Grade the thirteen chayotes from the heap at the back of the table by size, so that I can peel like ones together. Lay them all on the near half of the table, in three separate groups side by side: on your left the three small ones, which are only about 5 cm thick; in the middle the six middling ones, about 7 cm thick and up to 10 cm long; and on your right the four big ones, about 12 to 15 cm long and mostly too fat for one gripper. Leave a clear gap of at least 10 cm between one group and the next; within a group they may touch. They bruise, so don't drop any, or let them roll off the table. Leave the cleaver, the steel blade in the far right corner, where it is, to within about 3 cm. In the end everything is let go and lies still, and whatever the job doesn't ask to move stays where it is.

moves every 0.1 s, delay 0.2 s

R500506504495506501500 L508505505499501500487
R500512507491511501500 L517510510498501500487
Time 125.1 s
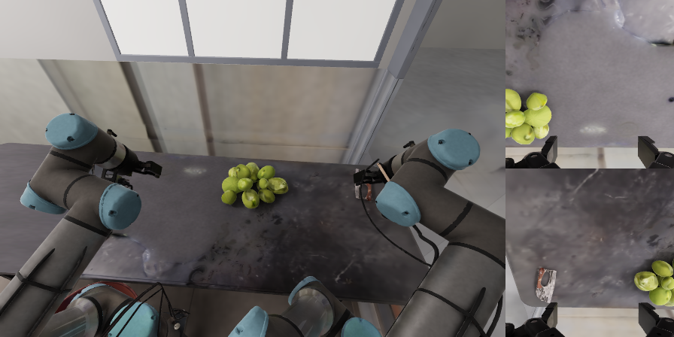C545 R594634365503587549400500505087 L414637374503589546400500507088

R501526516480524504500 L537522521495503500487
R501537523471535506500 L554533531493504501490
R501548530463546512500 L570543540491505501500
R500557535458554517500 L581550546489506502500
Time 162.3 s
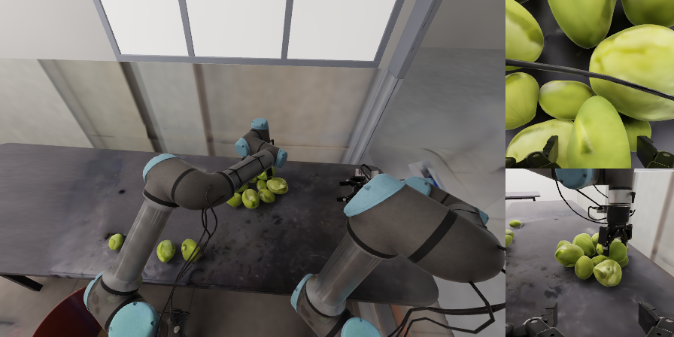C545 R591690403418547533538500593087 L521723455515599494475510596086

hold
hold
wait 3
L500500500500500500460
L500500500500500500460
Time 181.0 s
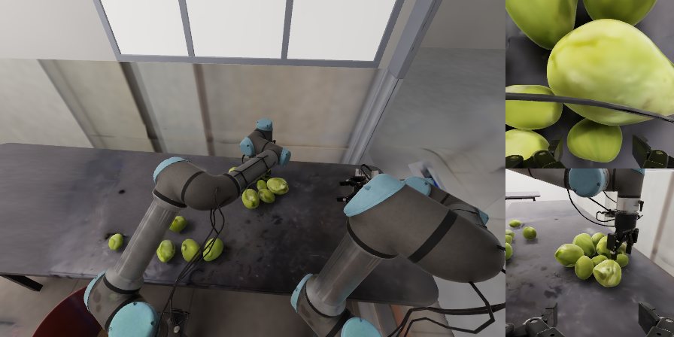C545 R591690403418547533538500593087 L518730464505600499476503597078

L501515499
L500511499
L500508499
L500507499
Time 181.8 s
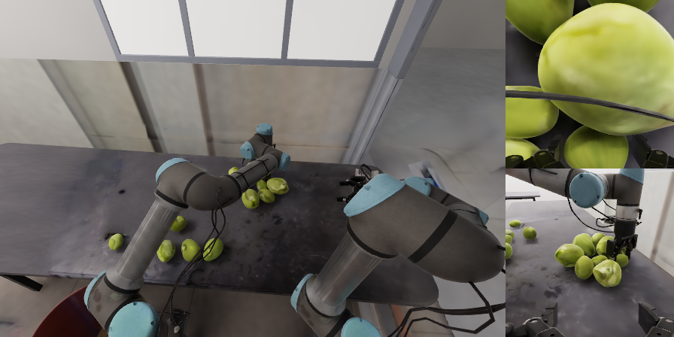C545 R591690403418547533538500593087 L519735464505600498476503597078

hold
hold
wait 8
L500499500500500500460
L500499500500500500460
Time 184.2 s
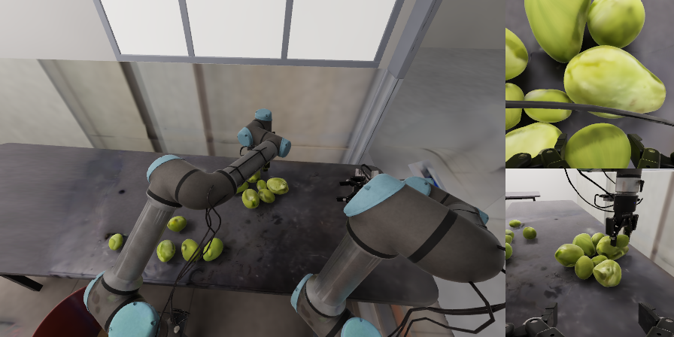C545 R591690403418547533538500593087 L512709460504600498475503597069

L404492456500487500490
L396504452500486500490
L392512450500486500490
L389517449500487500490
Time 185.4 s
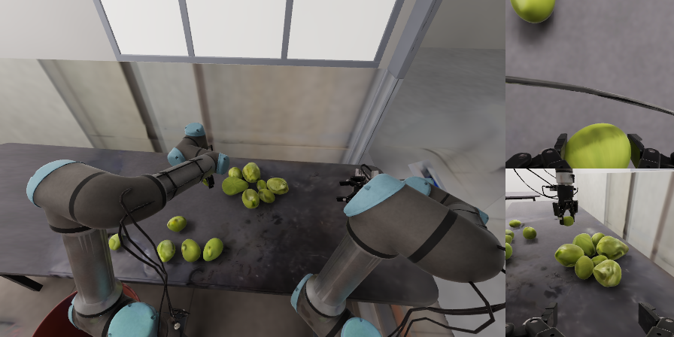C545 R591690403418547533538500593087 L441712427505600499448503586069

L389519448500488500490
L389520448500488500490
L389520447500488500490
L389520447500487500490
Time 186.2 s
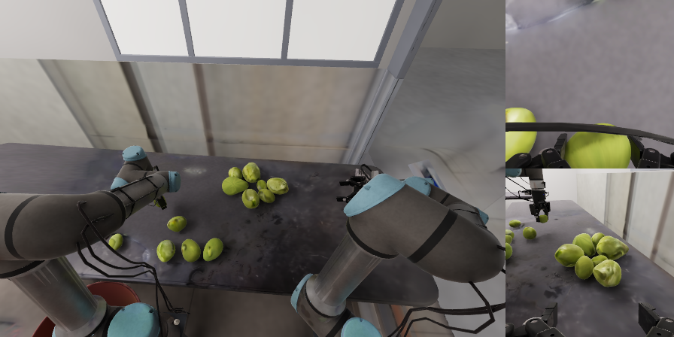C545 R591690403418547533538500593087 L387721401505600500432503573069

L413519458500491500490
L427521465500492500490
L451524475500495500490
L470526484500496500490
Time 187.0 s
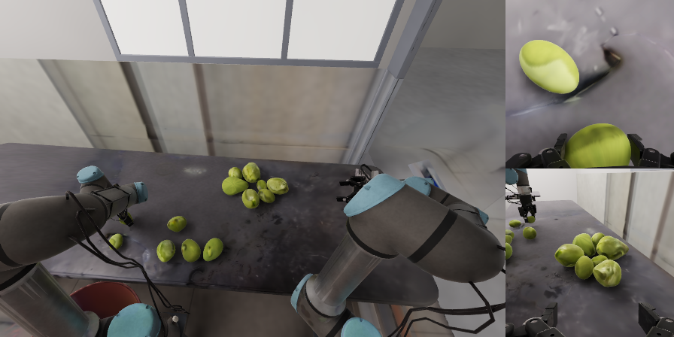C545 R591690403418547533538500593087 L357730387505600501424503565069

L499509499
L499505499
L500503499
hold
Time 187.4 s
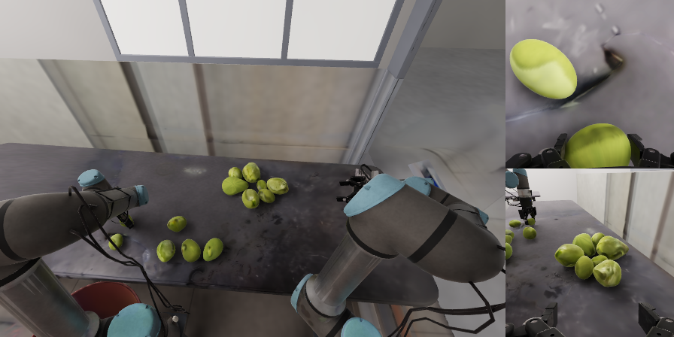C545 R591690403418547533538500593087 L357734386505600501424503565069

hold
hold
hold
hold
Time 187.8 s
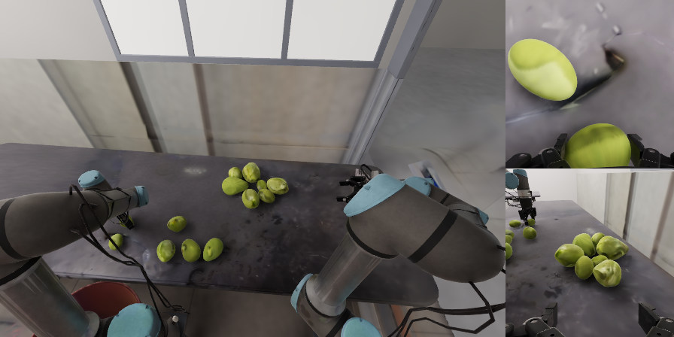C545 R591690403418547533538500593087 L357734386505600501424503564069

L500499500500500500520
L500498500500500500520
L500497501500500500520
L500497501500500500520
L499487501500500500517
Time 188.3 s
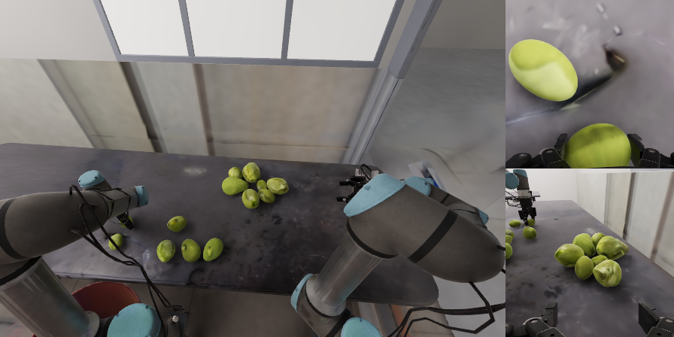C545 R591690403418547533538500593087 L357734386505600501424503564071

L499477501
L511465509500500499500
L524456517499500498500
L548461532498499496500
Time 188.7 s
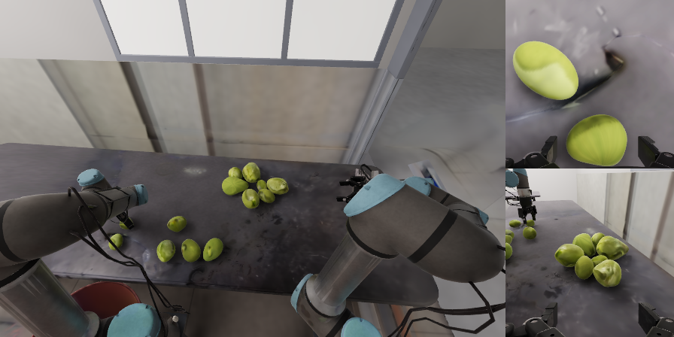C545 R591690403418547533538500593087 L357731386505600501424503564088

L568469544497498494500
L583477554496498493500
L593483560495497492500
L599487563494497492500
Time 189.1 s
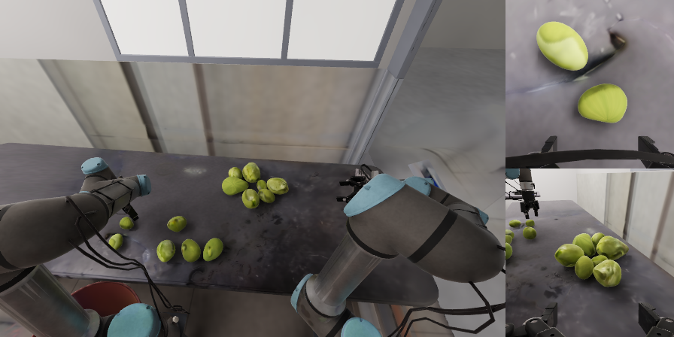C545 R591690403418547533538500593087 L368721394508600499423507564088

L602489564494497492500
L604490564494497492500
L604491564494497491500
L604491565495497491500
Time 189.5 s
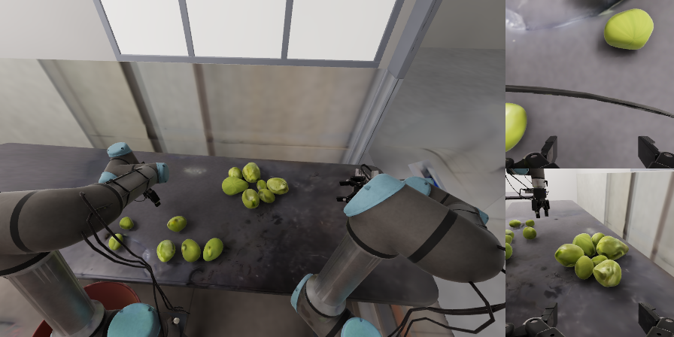C545 R591690403418547533538500593087 L391718410515599495422515561088

L604491565495497491500
L604491565495497491500
L604491565495497491500
L605491565495497491500
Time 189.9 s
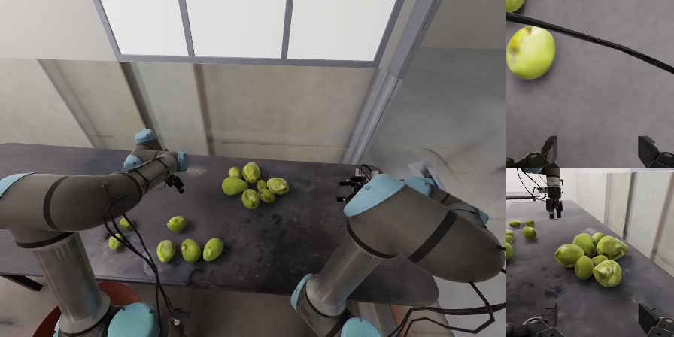C545 R591690403418547533538500593087 L416715426523597492422523558088

L605491565495497491500
L604491564495497491500
L602491563495497492500
L592493557495497492500
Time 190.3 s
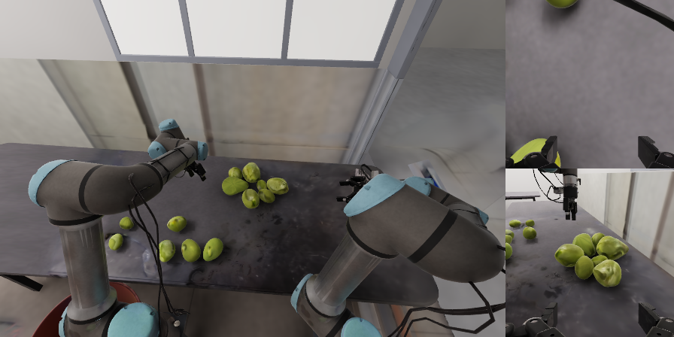C545 R591690403418547533538500593087 L440713442530595489423531555088

L583494551496498493500
L566496540496498494500
L552497531497499496500
L535499521498499497500
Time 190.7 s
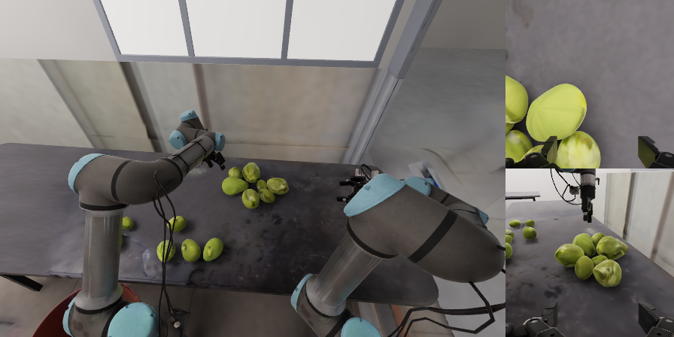C545 R591690403418547533538500593087 L461711456536592486424538552088

L522500513
L512501507
L506502503
L503503501
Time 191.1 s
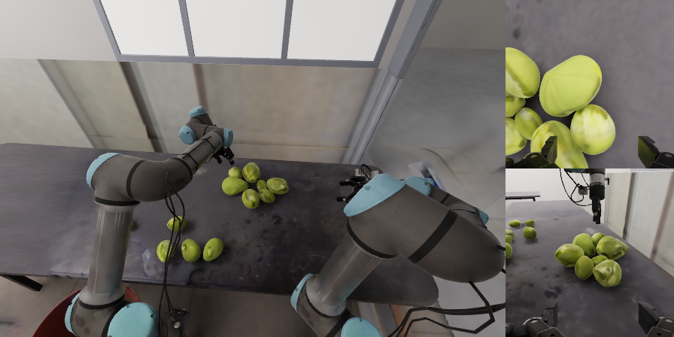C545 R591690403418547533538500593087 L469710461539591485424540551088

L502503500
L501502500
hold
hold
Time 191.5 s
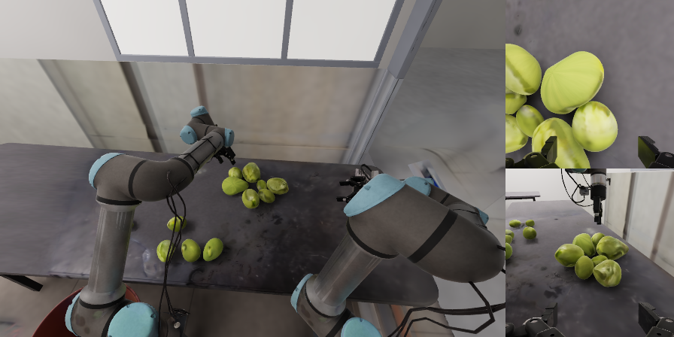C545 R591690403418547533538500593087 L470710461539591485424541551088

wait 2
L503508499
L507517497
L509523496
L511527495
L511527495
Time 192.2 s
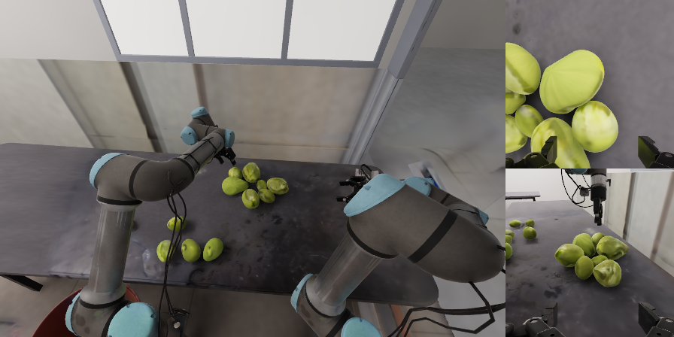C545 R591690403418547533538500593087 L472713461539591485424541551088

L511526495
L510525495
L510525495
L510524495
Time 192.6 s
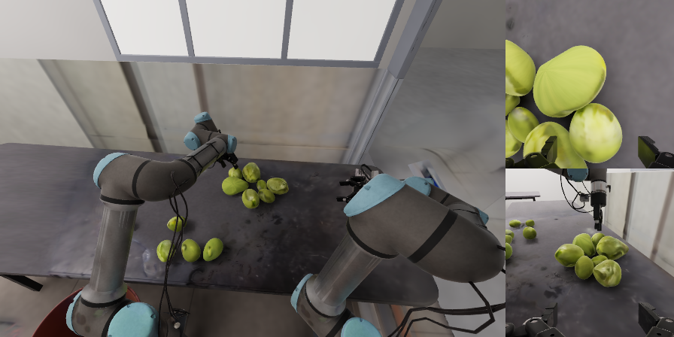C545 R591690403418547533538500593087 L474719460539591485424541551088

L510524495
L509523496
L509523496
L507517497
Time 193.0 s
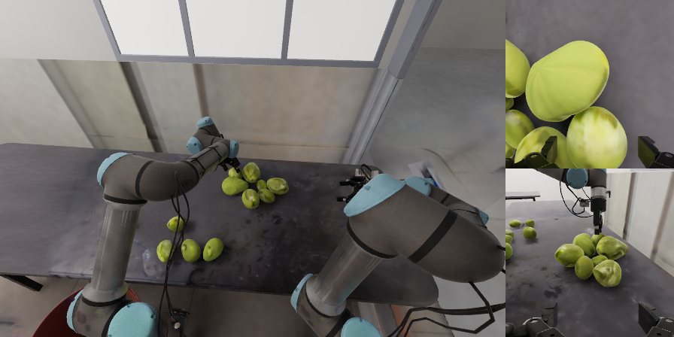C545 R591690403418547533538500593087 L476724459539591485424541551088

L505512498
L503507498
L501504499
L500502499
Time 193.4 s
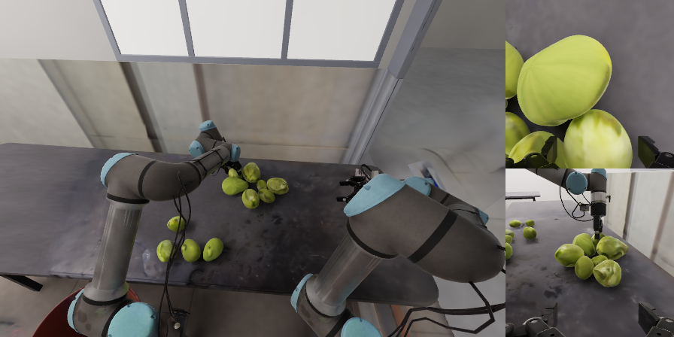C545 R591690403418547533538500593087 L478728459539591485424541551088

hold
hold
hold
hold
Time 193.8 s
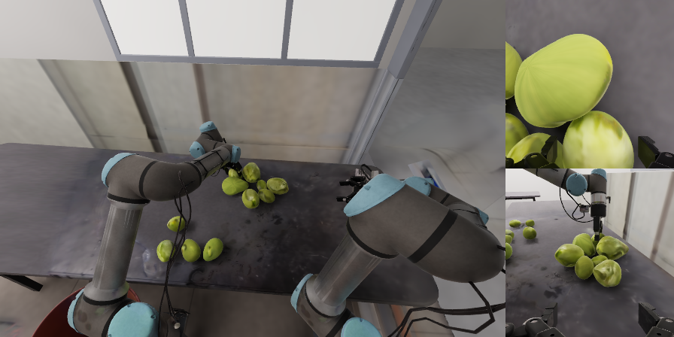C545 R591690403418547533538500593087 L478729458539591485424541551088

L500499500500500500460
L500499500500500500460
L500499500500500500460
hold
L500488500500500500460
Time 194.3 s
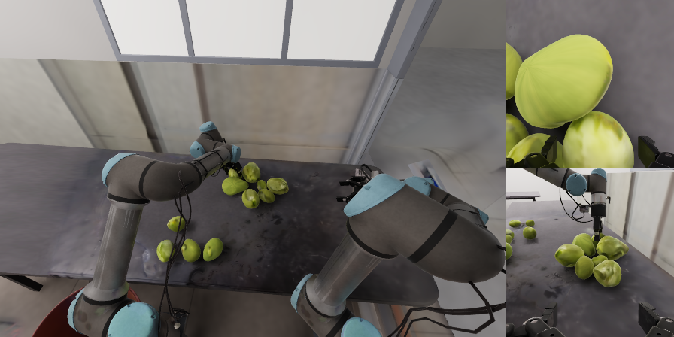C545 R591690403418547533538500593087 L478729458539591485424541551074

L500477501500500500460
L499456500500500500460
L499437499
L495426491
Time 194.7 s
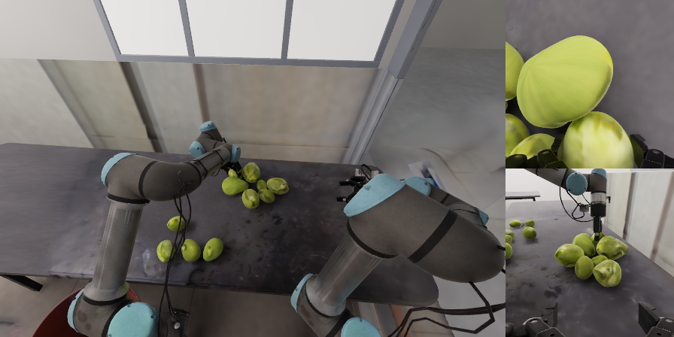C545 R591690403418547533538500593087 L478726458539591484424541551074

L490420482
L481429465504503502490
L472440449507506504490
L462465430510510506490
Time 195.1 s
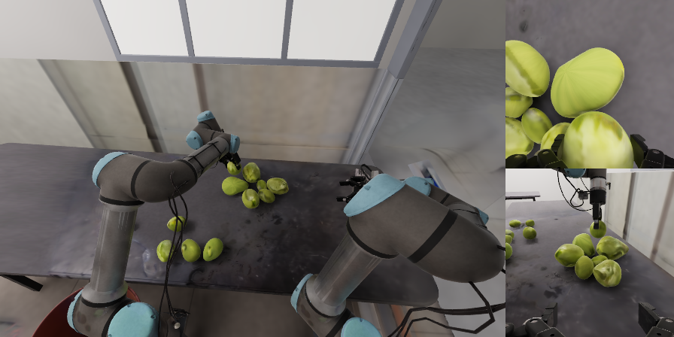C545 R591690403418547533538500593087 L476707454538591485424540551074

L454486415513513507490
L450505405514514507490
L446517399514515507490
L445525396514514506490
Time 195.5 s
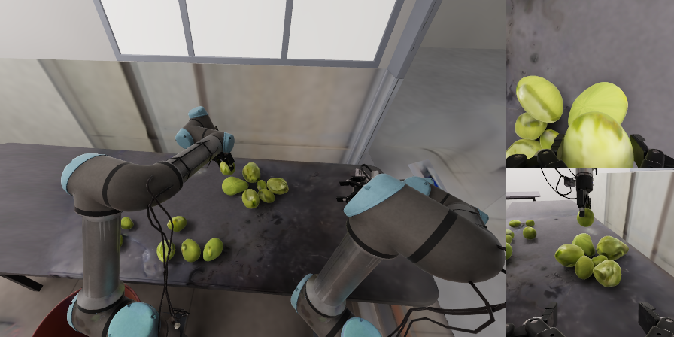C545 R591690403418547533538500593087 L467701438533594489427533560074

L444528395515514506490
L444530395515514505490
L444531395515514505490
L447529401514513505490
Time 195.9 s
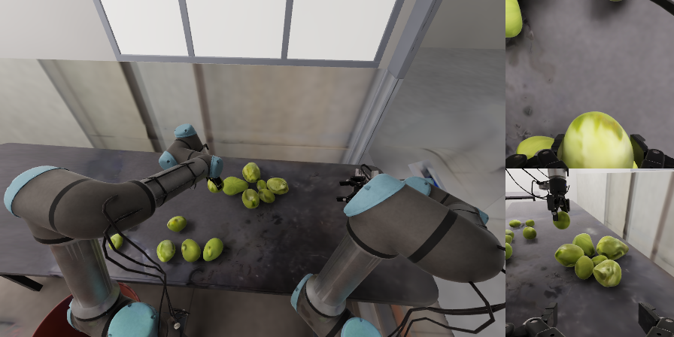C545 R591690403418547533538500593087 L453708410526596498434520573074

L450528407513512504490
L462529429510509503490
L473532449508507502490
L484531469505504501490
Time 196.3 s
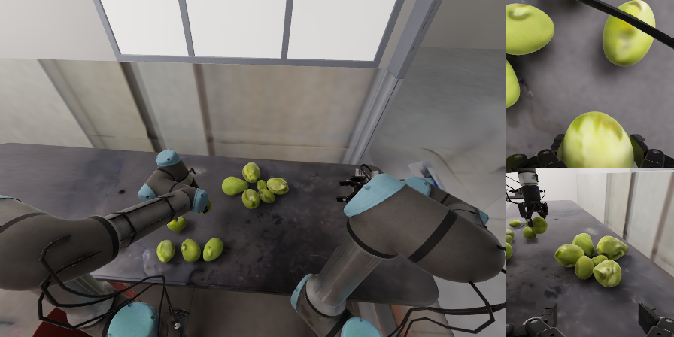C545 R591690403418547533538500593087 L442714390523597505441510580074

L491529483503503501490
L496527492
L498526497
L499525499
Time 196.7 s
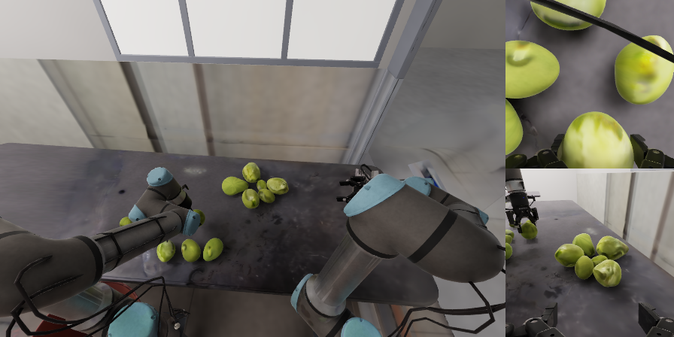C545 R591690403418547533538500593087 L439721383522597508444506582074

L500524499
L500518500
L500512500
L500507500
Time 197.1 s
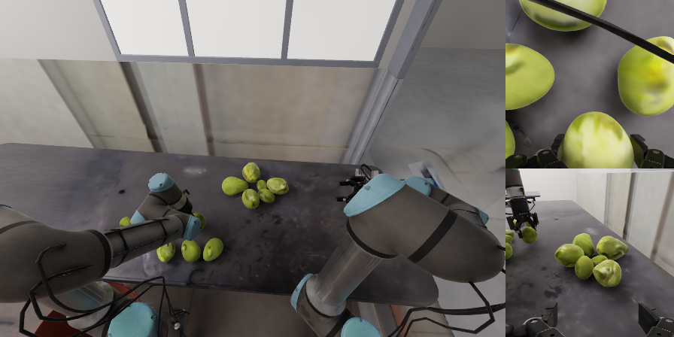C545 R591690403418547533538500593087 L439726382522597508444506583074

L500504500
L500502500
hold
hold
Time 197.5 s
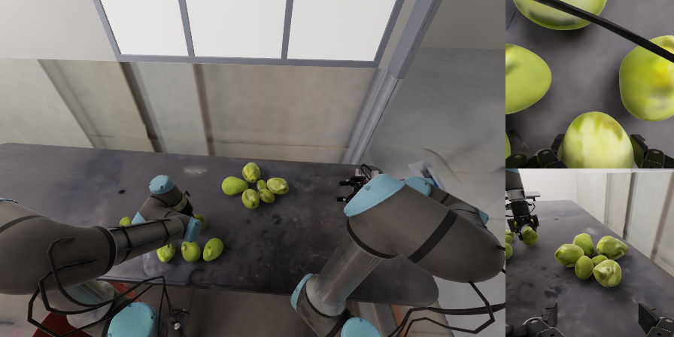C545 R591690403418547533538500593087 L439728382522597508444506583074

hold
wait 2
L500499500500500499514
L500499500500500499514
L500499500500500499514
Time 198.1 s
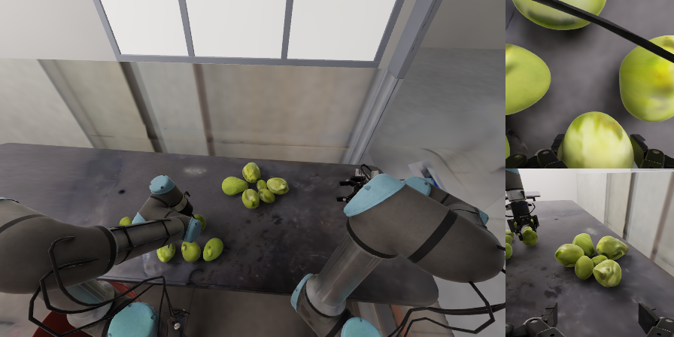C545 R591690403418547533538500593087 L439728382522597508444506583074

L499498500500499500514
L497489499500499500513
L495479498
L503467502499494500500
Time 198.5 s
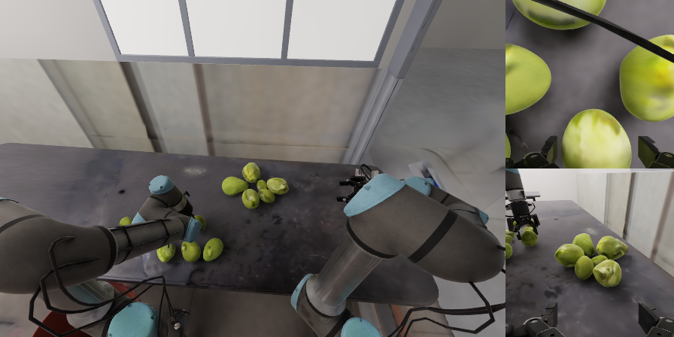C545 R591690403418547533538500593087 L439728382523597508444506583088

L511458506498490501500
L531463515495471500500
L548471522493454500500
L567480530490439499500
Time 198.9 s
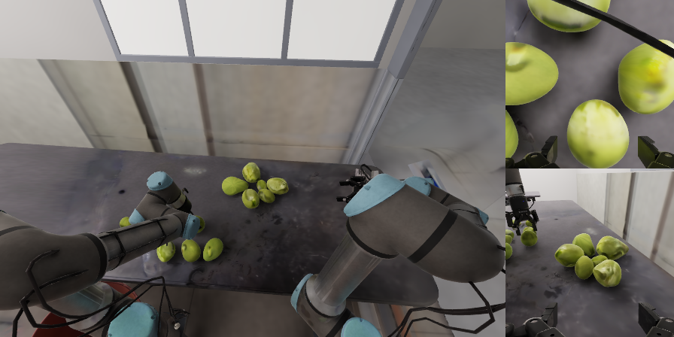C545 R591690403418547533538500593087 L440720383522597508439507579088

L580486535489429498500
L590490539489424496500
L596492541489420494500
L602493544490417492500
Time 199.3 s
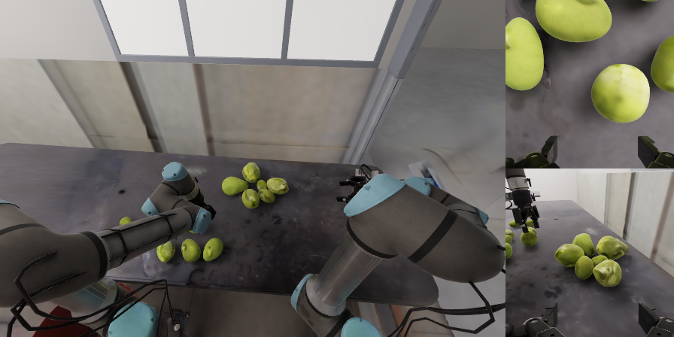C545 R591690403418547533538500593087 L454715390518598511410513541088

L606493545490413490500
L611493547492410488500
L614493549494407486500
L616493550496406485500
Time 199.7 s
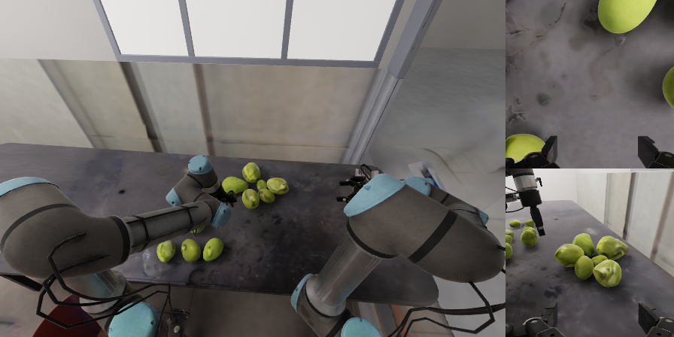C545 R591690403418547533538500593087 L474714399516598514403518484088

L618493551498404484500
L612493548501409485500
L606494545502415485500
L591495538503427487500
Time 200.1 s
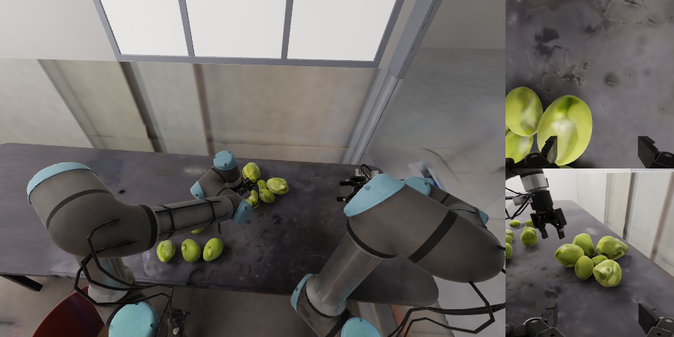C545 R591690403418547533538500593087 L494713409514597520430524433088

L576496531504439490500
L555497521503457492500
L535499512502473495500
L519500506501486498500
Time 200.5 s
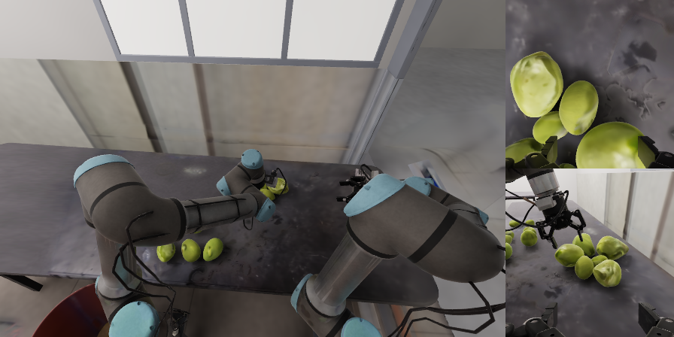C545 R591690403418547533538500593087 L514711418509595530482531407088

L510500503501493499500
L505500501
L503501500
hold
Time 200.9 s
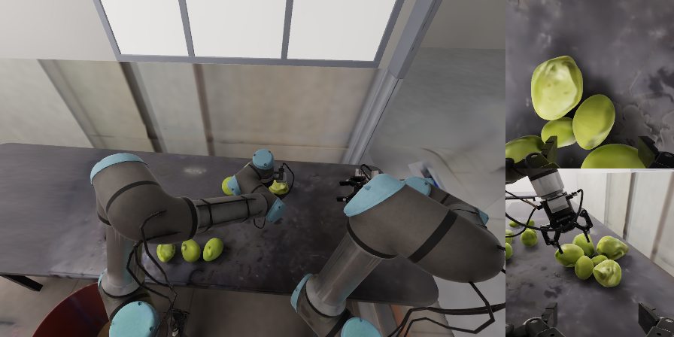C545 R591690403418547533538500593087 L517711419508595531491532406088

hold
hold
hold
hold
